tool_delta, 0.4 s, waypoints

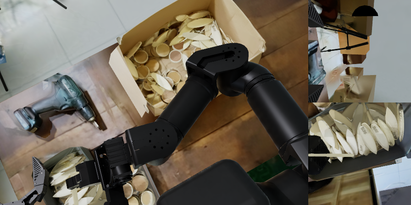R -222 873 -43, -54 81 -22, -79 -58 -18, 5. L -359 786 27, -21 26 94, 97 -3 23, 108. Camera 1025, 0 98 21, 100 0 0

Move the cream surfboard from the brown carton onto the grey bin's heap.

R504484528501501500495
